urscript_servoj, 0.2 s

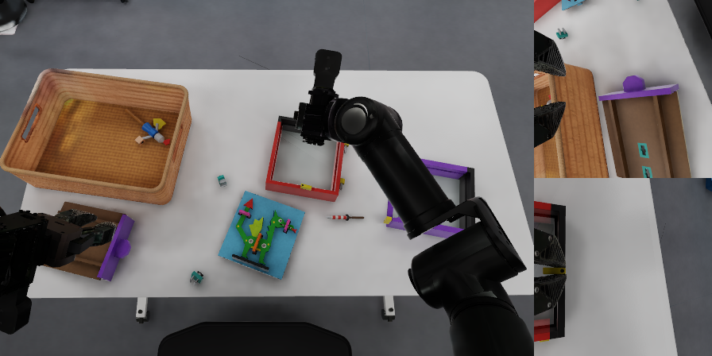R joints -54 -14 45 -60 -88 45 -58, 637 -123 65, 49 -8 -87, -16 -99 0, 8. L joints -61 97 -76 -138 -77 -38 -29, 347 297 161, 47 -16 -87, 34 94 0, 31. Camera 146 -6 872, 39 -1 -92, 2 -100 2
servoj([-0.9448, -0.2433, 0.7868, -1.0397, -1.5426, 0.7778, -1.0204]) # right
rq_move(233) # right
servoj([-1.0662, 1.6846, -1.3323, -2.4126, -1.3368, -0.6701, -0.5126]) # left
rq_move(170) # left

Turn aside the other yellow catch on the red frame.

servoj([-0.9683, -0.2823, 0.8222, -1.0515, -1.5194, 0.8491, -0.9118]) # right
rq_move(255) # right
rq_move(172) # left
